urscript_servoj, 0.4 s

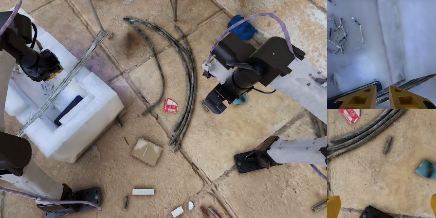R joints 32 78 79 -82 0 0, 210 -223 211, 14 9 -99, 53 -85 0, 93. L joints -6 114 114 -77 1 -31, 426 306 196, 24 -3 -97, 40 -90 13, 12. Camera -3 -1 796, 33 -4 -94, -21 -98 -3
servoj([0.5515, 1.3627, 1.3808, -1.4310, 0.0007, -0.0020]) # right
rq_move(1) # right
servoj([-0.1057, 1.9834, 1.9925, -1.3360, 0.0184, -0.5400]) # left
rq_move(224) # left

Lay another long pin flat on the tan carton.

servoj([-0.0528, 2.0152, 1.8499, -1.1217, -0.0372, -0.5958]) # left
rq_move(225) # left
